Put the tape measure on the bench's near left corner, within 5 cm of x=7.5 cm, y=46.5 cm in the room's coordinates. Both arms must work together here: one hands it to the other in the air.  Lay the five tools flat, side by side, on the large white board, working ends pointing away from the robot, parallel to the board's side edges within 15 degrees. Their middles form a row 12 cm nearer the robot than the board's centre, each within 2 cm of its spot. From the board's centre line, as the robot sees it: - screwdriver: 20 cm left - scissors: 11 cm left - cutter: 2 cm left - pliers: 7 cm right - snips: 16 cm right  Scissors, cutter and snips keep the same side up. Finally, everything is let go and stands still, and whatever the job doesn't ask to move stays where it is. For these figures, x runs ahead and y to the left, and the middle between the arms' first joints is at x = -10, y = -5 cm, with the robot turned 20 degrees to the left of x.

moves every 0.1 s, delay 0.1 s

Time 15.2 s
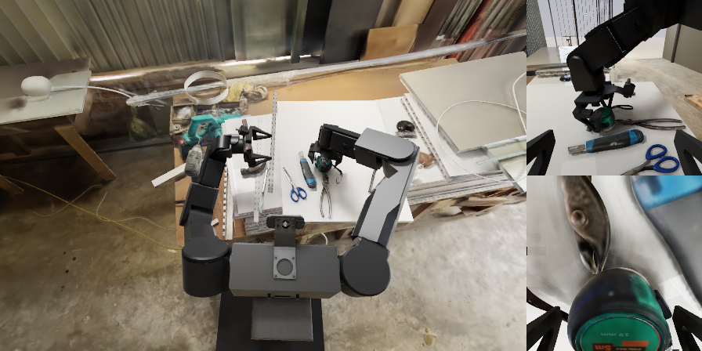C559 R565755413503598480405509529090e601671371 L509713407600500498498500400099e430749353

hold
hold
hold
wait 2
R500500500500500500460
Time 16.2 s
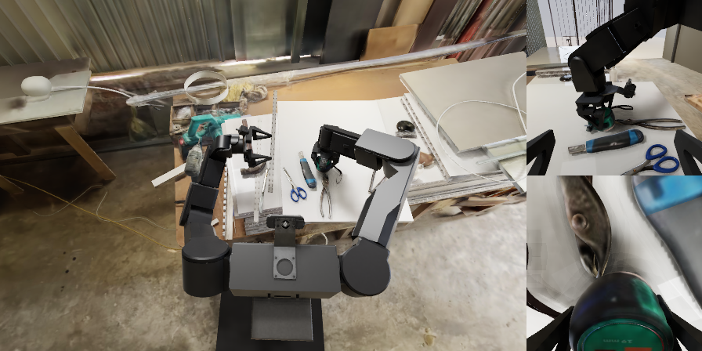C559 R565755413503598480405509529066e602671371 L509713407600500498498500400099e430749353

R500500500500500500460
R499495500
R500491500
R499480501
R499470501501500502490
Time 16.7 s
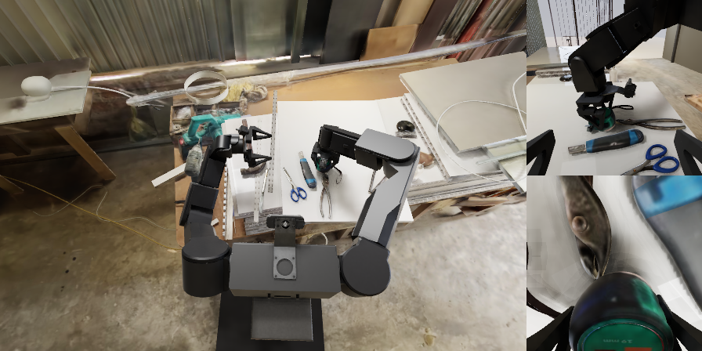C559 R565755411502597477405509529066e603670370 L509713407600500498498500400099e430749353

R496461505505500506490
R494458507507500510490
R489462504507500515490
R486466503507499518490
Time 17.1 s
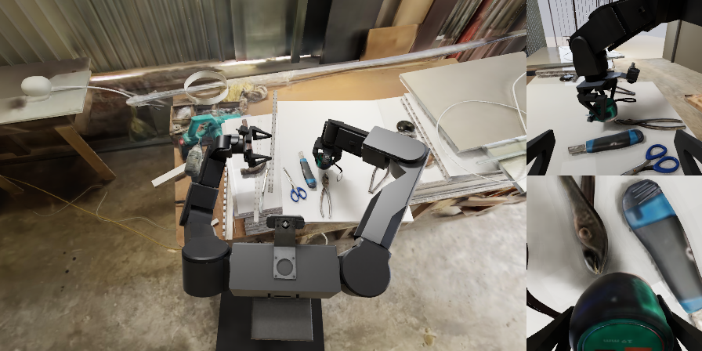C559 R563745411493598480405499530066e607667367 L509713407600500498498500400099e430749353

R486466502507499519490
R487469501506499519490
R486471500506499519490
R485475499505499519490
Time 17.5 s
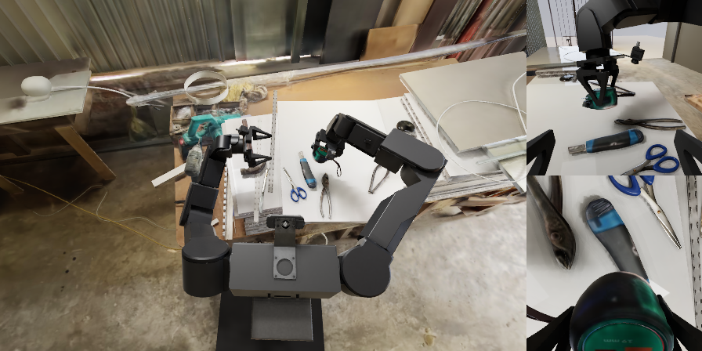C559 R557732411464593490409468527066e618668360 L509713407600500498498500400099e430749353

R485478498505499519490
R485480499506499519490
R485484498506499519490
R484487498505499519490
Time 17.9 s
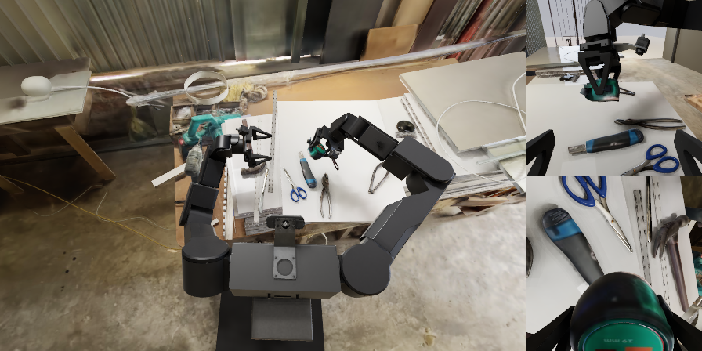C559 R550726411441580496421443523066e626675355 L509713407600500498498500400099e430749353

R484488497504499519490e512516491
R484488498505499518490
R485488498506500518490
R484488497505500519490
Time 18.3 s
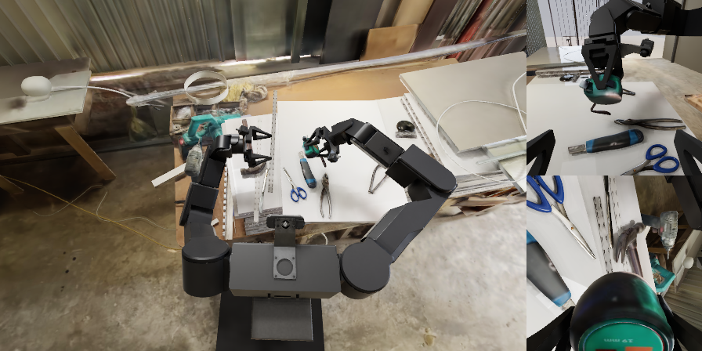C559 R543722410421562500439422517066e630682352 L509713407600500498498500400099e430749353

R484490496505499518490
R484488497505499518490
R484487498505499519490 L505500500
R484488497505499519490 L510500500
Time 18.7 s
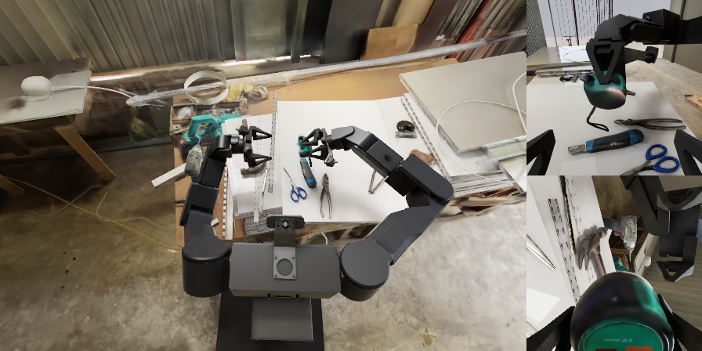C559 R537719409408539503462408510066e632692349 L509713407600500498498500400099e431749353

R485489497505499519490 L523500500
R484488496505499519490 L532499499
R484489497504499516490 L533498498
R485491497503498513490 L527498498
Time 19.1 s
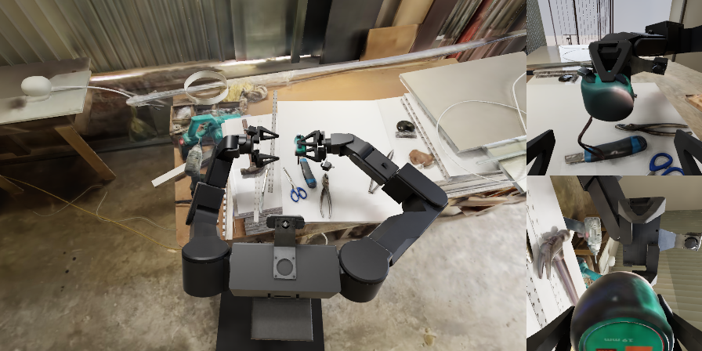C559 R533717408402518505483402505066e633700348 L517713407600501498498500400099e436751354

R484490497503498511490 L521499499
R488491500503499507490 L514499499
R492493500502499504490 L512499499
R493492501502499504490 L512500500
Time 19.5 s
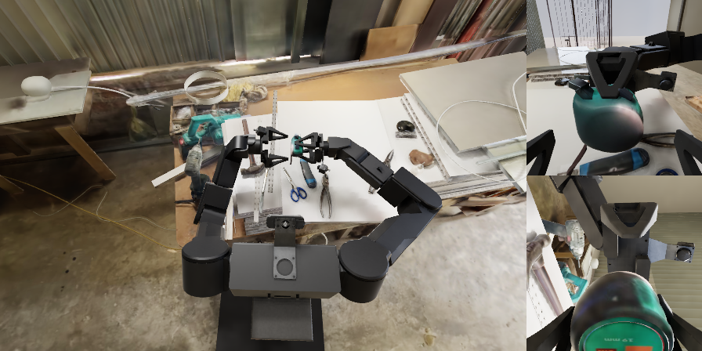C559 R530715407400506504494400502066e631705349 L525713407600500498498500400099e443752356

R493492501502499504490 L512499499
R492494501501499504490 L511499499
R493493502501499503490 L509500500
R494494502501499503490 L508500500
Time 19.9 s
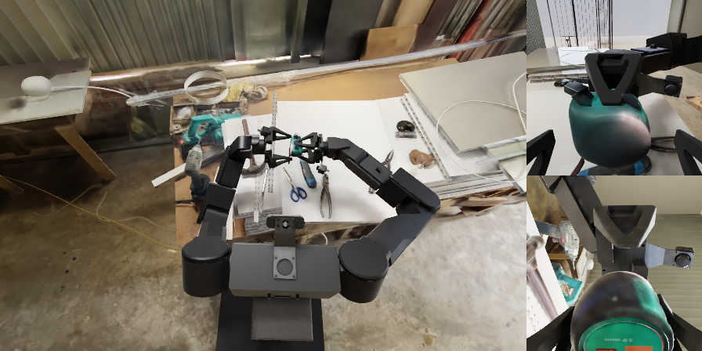C559 R528715406400503504497400501066e631706349 L528713406600500497497500400099e445753356

R496494503 L508500500
R496495503 L509500500
R496495503 L508500500
R496494503 L505500500
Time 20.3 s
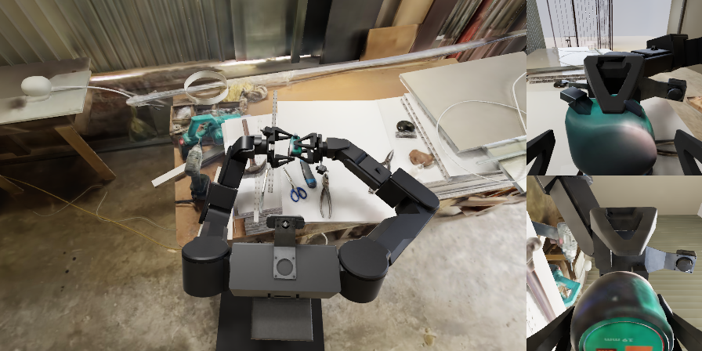C559 R528714406400501503499400501066e631707349 L530713406600500497497500400099e447753356

R498495503 L503501501
R500497503 L502501501
R500499503 L502501500
L502501500
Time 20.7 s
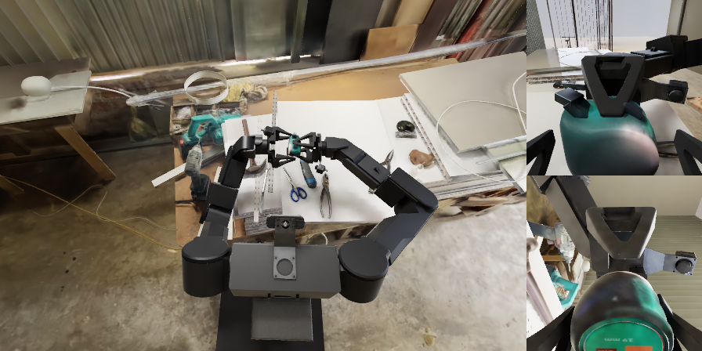C559 R527714407400501503499400501066e630707350 L530713406600500497497500400099e447753356

L502501500
L502500500500500500460
L501501500500500500460
L501500499500500500460
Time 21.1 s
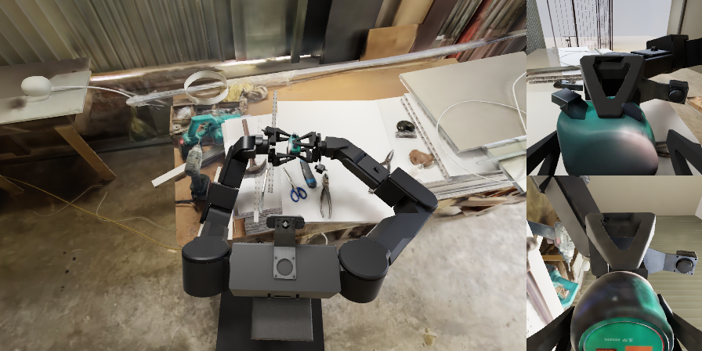C559 R527714406400500502500400501066e630707350 L531713407600500498498500400066e448753356

L500500499500500500460
L500501498500500500460
L500501498500500500460
L500500499500500500460
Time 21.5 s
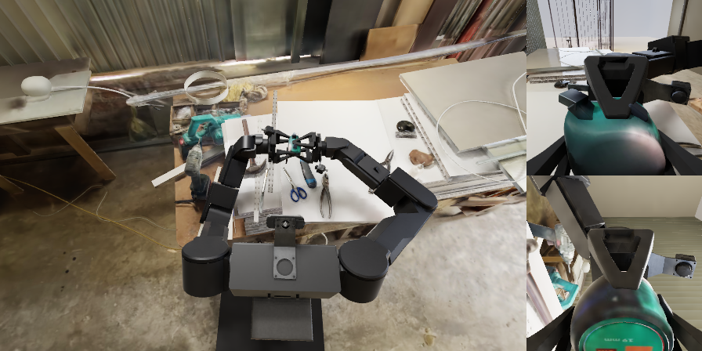C559 R527714406400500502500400501066e630707350 L531713407600499498498499400064e448753356

hold
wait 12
R500499500501501500531
R500499500501501500531
R501499499501499500528 L501499498
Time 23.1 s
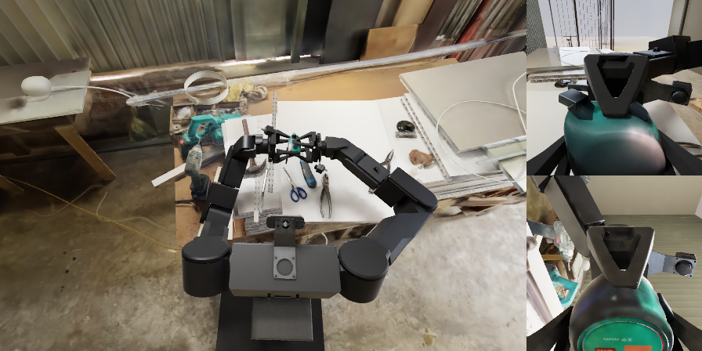C559 R527713407400500504500400500078e630707350 L531713407600500498498499400064e448753356

R500503496499498498508 L500497499
R500504499 L500497499
L500498500
hold
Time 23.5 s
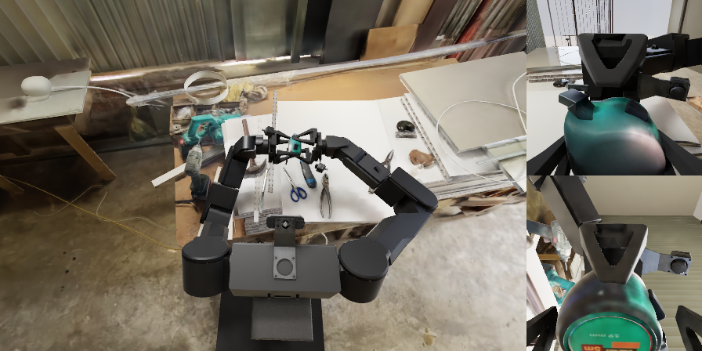C559 R527712407400500504500400499095e630707350 L531713407600500498498500400064e448753356

R505501499
R510501499
R520501500 L494500500
R530502501 L489500500
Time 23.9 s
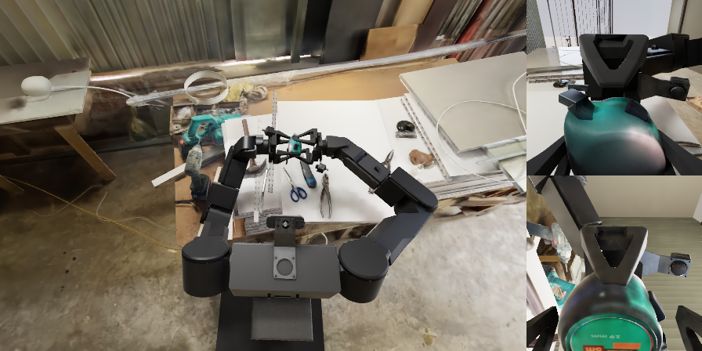C559 R529712406400500501500400499095e631706348 L531713407600500498498500400064e447753356

R532506501500502495496 L477501500
R529511500499503491500 L466501500
R522512498499502485493 L460504499500499506490
R517512494500501482500 L460505497500499509490
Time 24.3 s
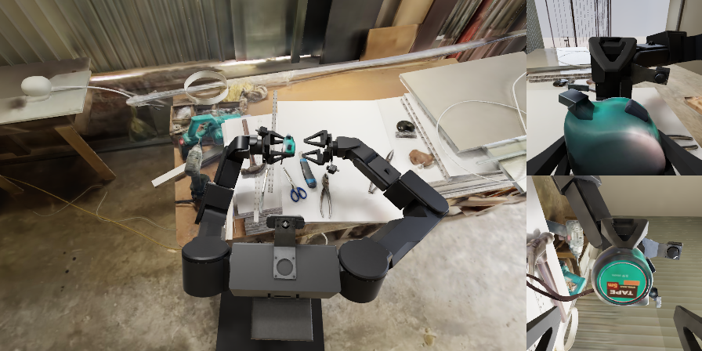C559 R540716406401512505488401501090e636702344 L521714406600502497497499400064e439751355

R512510489500500481494 L461505492501500513490
R510512486500499481500 L463505488501500515490
R511512487500499481493 L463503487502500516490
R511512487500500482500 L463501487503500516490
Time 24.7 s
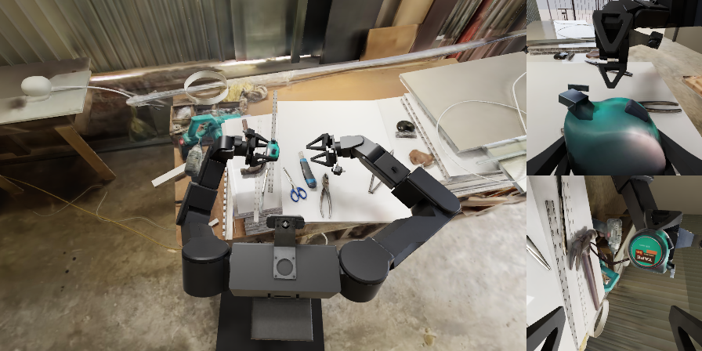C559 R544721404407536505464407502083e638695342 L509717403598518497498498400064e425747353

R511512487500500481494 L464502488502500517490
R512512486499499481500 L463502487502500517490e452460491
R510511487500499482494 L463502487502500517490e452455489
R511512487500499481500 L460504487501500518490
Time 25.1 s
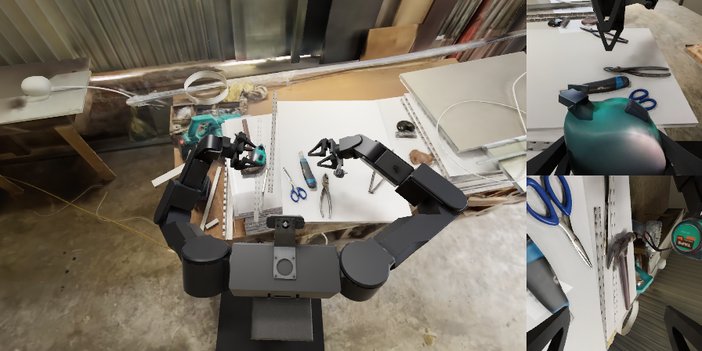C559 R548726401420560505441420504075e639688341 L495720399592540497497499400064e409736350

R511514486499499481494 L463504488501500517490
R509512487499499482500 L464504488501500516490e466457486
R508513487499498481494 L463503488501500516490e466452484
R505513486499497481500 L457503489501499518490
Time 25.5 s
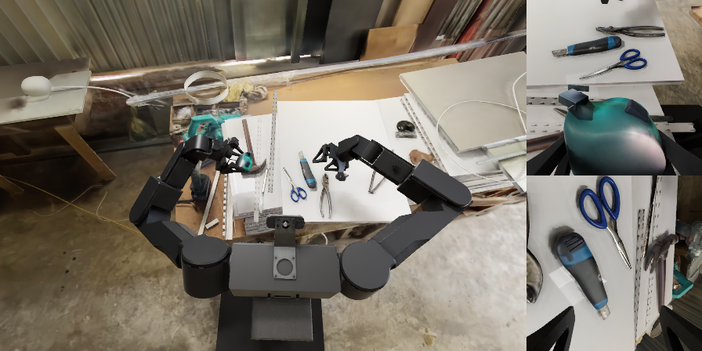C559 R555732398439579505421439508068e638682342 L482723394580560497497500400064e396722345

R503513485499497482494 L461502488500499516490
R505513486499497481500 L464503487500500516490e480462483
R506514486499498481493 L464504487500500516490e481460482
R505513487499497481495 L458502489501498518490
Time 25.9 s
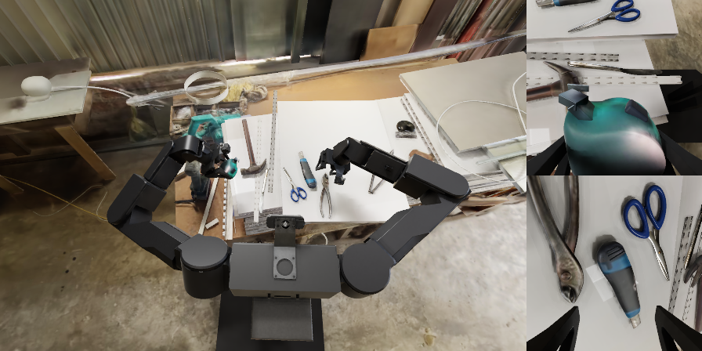C559 R559737394463593503408463509060e633676347 L467726389564577497496500400064e387708339

R506513486499497482494 L462503489500499516490
R505512488499498484500 L469502489500500513490
R503509490500498488500 L477500492500499509490e491473487
R501508492499498491500 L479499494501499507490e492472487
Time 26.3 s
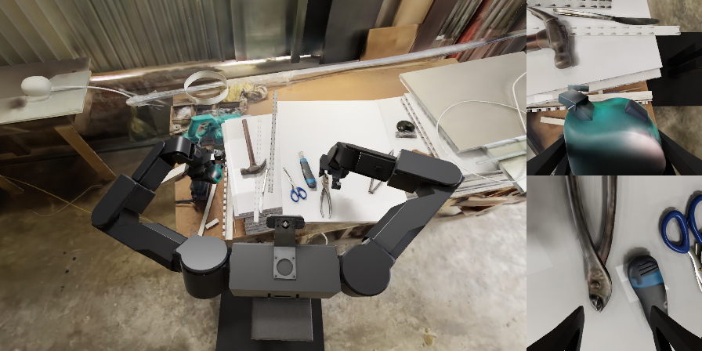C559 R563742390487599501401487510053e627671353 L454728385547588497496499400064e382698333

R501508494499498493500 L477499495501499509490
R501508495500498494500 L480501496500498507490
R501507494500498495500 L485500496500499506490
R500505494499498496500 L487498497501499505490e497481492
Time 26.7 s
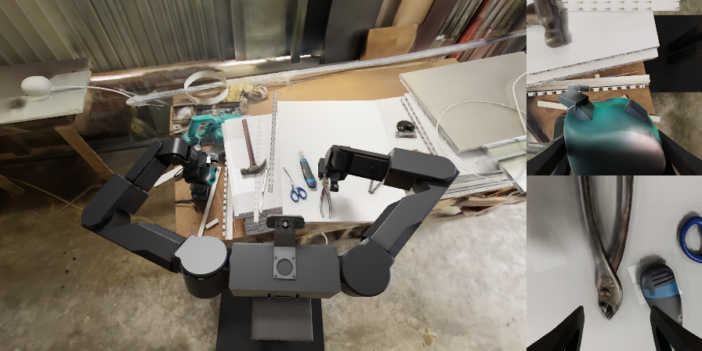C559 R564745389495600501401495509053e624670356 L448730383537593498496500400064e380691331

R499504495499498497500 L490497499501498503490e497479493
R499504497 L486497499501498505490
R499504497 L487500498500498504490
R499506497500499498500 L487500498500499504490
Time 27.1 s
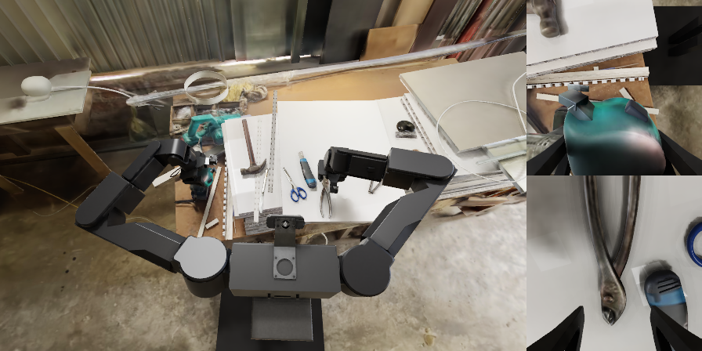C559 R564746389498600500400498509053e623670357 L446729383534594499496500400064e380687330

R499507496e494497504 L489498498501499503490e498484493
R498506495e495497503 L492497500e498485494
R499502496 L491496501501498502490
L495498500
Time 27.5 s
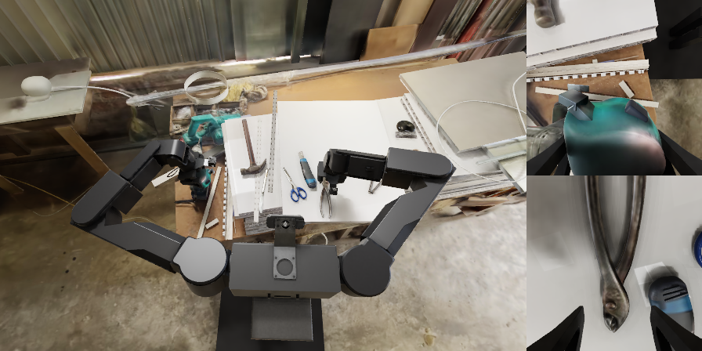C559 R565748388500600500400500509053e622670357 L444730382531595499496500400064e379683329

R498499498 L495499500
R498500498 L494499500
R498500498 L495499500
R499500498 L497499501
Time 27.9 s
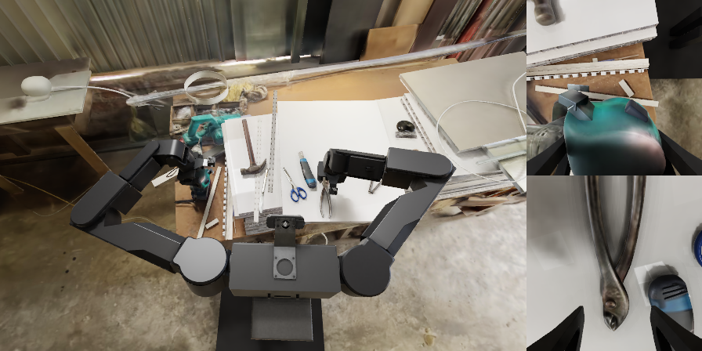C559 R565748388500600500400500509053e622670357 L443730382531595499496500400064e379683328

hold
hold
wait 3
R501502500500500500494 L497503500500500501490
R501503499500501500494 L494506500500500502490
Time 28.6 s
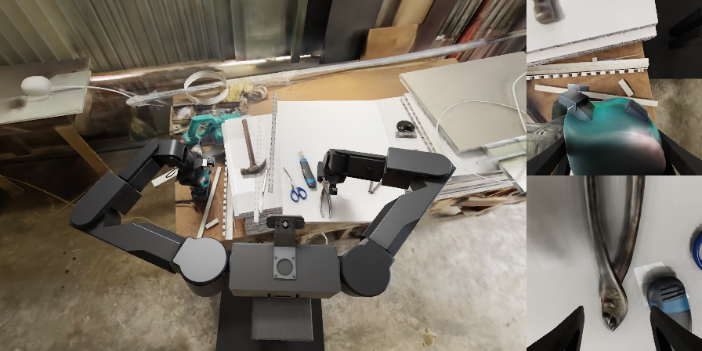C559 R564748388500600500400500508052e622670357 L443729382531595499497500400064e379683328

R502511498 L487515498500499505490
R502519497 L481523497500499507490e498495494
R503528495 L478527494499499508490e498494493
R503531495497501500500 L476526495499499509490
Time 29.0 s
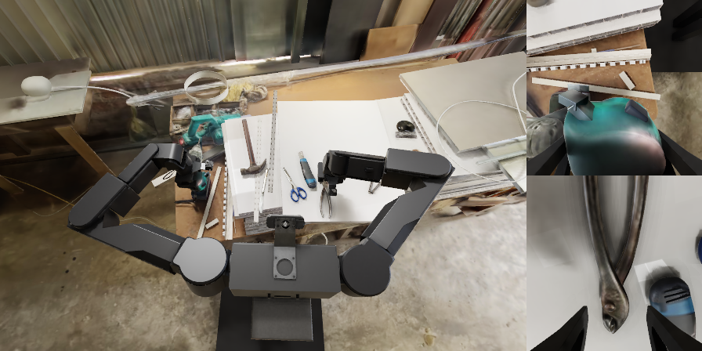C559 R564752388500600502400500508047e622672358 L437737381522597499496500400064e378683326

R503524497e498511504 L477524497500499508490
R504517499e498505503 L477528495499499509490
R505510502 L478528493499499508490
R503506504 L482523494499500506490
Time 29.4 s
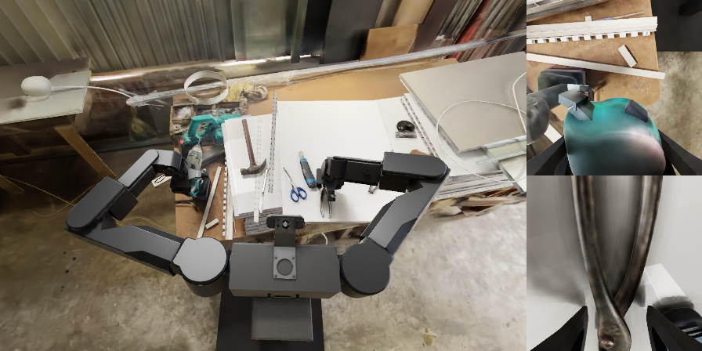C559 R564757386499600500400499507047e622675359 L429746380512599501497501400064e378683325

R503504503 L485519495499500505490
R503504503 L487515498500500505490
R503504502 L489513498500500504490e500498500
R503505502 L490511498500499503490e500497500
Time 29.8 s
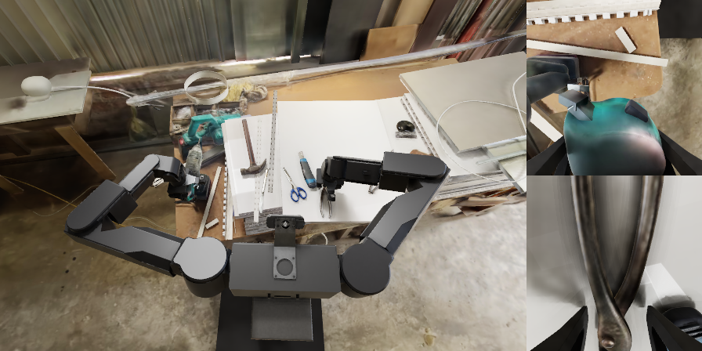C559 R564757387499600500400499508047e621675359 L424752379506600501496501400064e377684324

R502503502 L490508498499499504490
R502503501 L491506499500499503490
R500502500 L494505500
R500502499 L494506499500500503490
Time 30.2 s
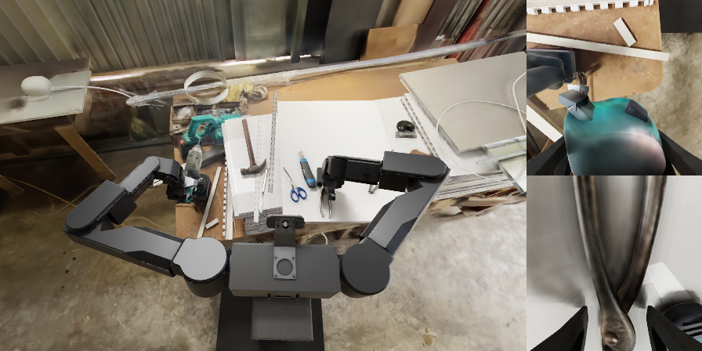C559 R565758388500600501400500509047e621675359 L422754379504600500497500400064e377684324

R500502499 L493508498500500503490
Re498496501 L493509498500500503490
Re498495501 L495507497
R501498501 L496504498
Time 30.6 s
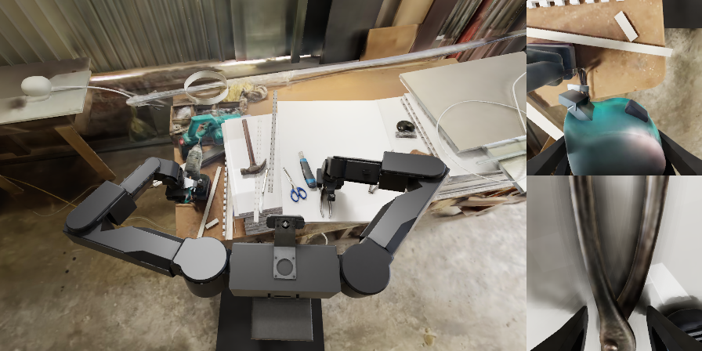C559 R565759387499600500400499509047e621675359 L421756379501600501496501400064e377684324

R501497502 L497503499
R501497502 L497503499
R500497502 L497503499
R500497502 L497503499
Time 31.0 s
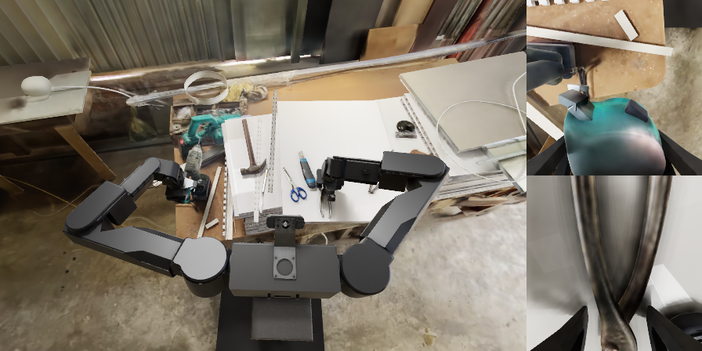C559 R565759387500600499400500509047e621675359 L420756379501600501497501400064e377684323

R499498502 L498502499
hold
hold
hold
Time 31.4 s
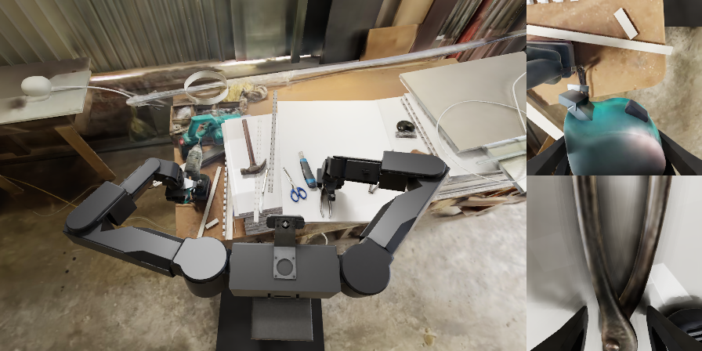C559 R565759387500600500400500509047e621674359 L420756378500600501497501400064e377684323

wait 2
R500499500500500500460
R500499500500500500460
R500500500500500500467
R500500500500500500474
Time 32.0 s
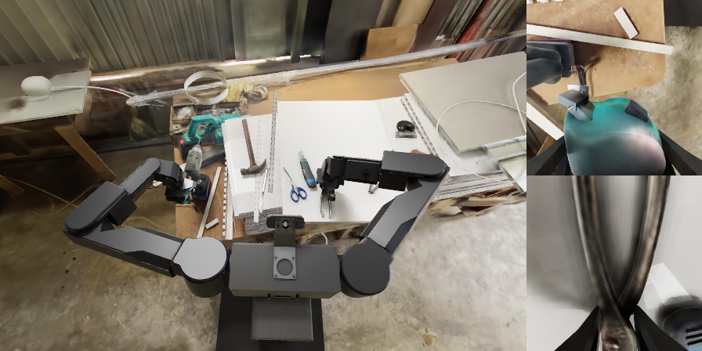C559 R565759387500600500400500509027e621674359 L420757378500600501497501400064e377684323

R500500500500500500474
R500500500500500500474
R500496500 L499505500
R500491500 L498510499
R504485503 L497521498
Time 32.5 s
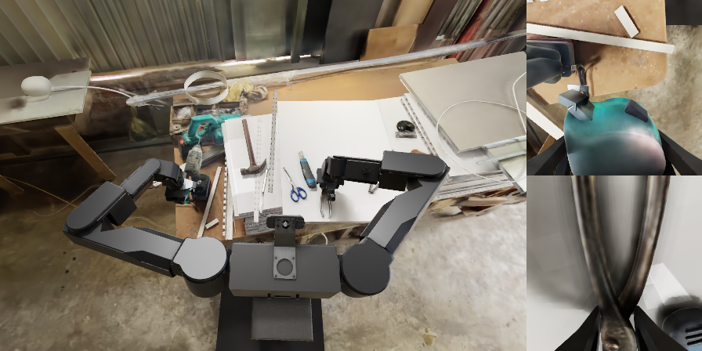C559 R565758387500600499400500509027e621673359 L419759378500600501497501400064e377685323

R507481506 L496528499
R516485511 L495532499
R525490516502500500490 L497532501
R535496520501501499490 L497533503
